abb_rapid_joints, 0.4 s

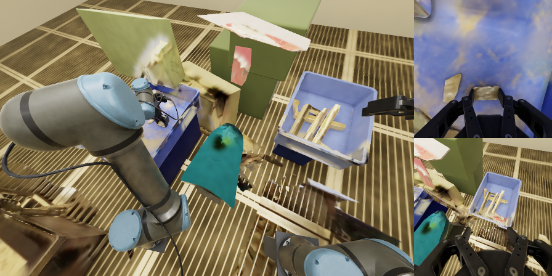R joints -73 -54 -110 -78 82 16, 376 -367 437, 49 -1 -87, -1 -100 0, 87. L joints -63 -116 -110 -44 91 38, 553 442 10, 0 0 -100, -20 -98 0, 59. Camera 78 2 767, 47 16 -87, 17 -98 -9
T_ROB_R: MoveAbsJ [-73.0,-54.2,-110.5,-78.2,82.5,15.6], vmax, fine, tool0;
T_ROB_R: g_MoveTo 87.4;
T_ROB_L: MoveAbsJ [-63.3,-115.8,-110.2,-44.5,91.4,38.3], vmax, fine, tool0;
T_ROB_L: g_MoveTo 59.2;

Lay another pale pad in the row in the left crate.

T_ROB_R: g_MoveTo 87.5;
T_ROB_L: MoveAbsJ [-63.3,-115.7,-110.4,-44.4,91.4,38.7], vmax, fine, tool0;
T_ROB_L: g_MoveTo 72.7;
